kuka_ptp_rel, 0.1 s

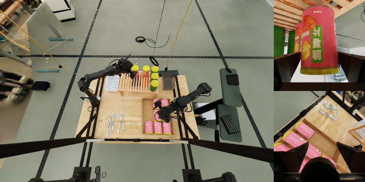R joints 30 72 63 -46 10 -11, -137 -165 205, -12 58 -80, 80 53 27, 80. L joints 32 97 86 -21 1 1, 268 30 275, 44 -72 -54, 86 52 0, 69. Camera -287 -8 1014, 40 2 -91, 1 -100 -1

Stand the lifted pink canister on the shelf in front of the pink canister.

R: PTP_REL {A1 0.19, A2 3.39, A3 2.97, A4 -1.85, A5 -0.57, A6 -2.91}
L: GRIP(58.4)
